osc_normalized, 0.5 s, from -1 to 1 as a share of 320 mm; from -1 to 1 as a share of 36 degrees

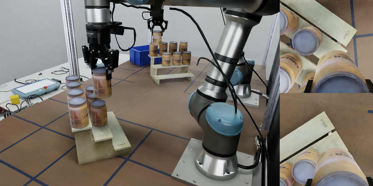R 579 -375 337, 0 0 -100, 98 20 0, 64. L 398 495 339, 0 0 -100, -99 11 0, 64. Camera -47 1052 593, 43 -80 -41, -88 -47 0

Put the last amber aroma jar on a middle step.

[0.000, 0.000, -0.084, -0.003, 0.003, 0.445, 0.44, 0.000, 0.008, -0.083, -0.001, 0.000, 0.064, 0.45]
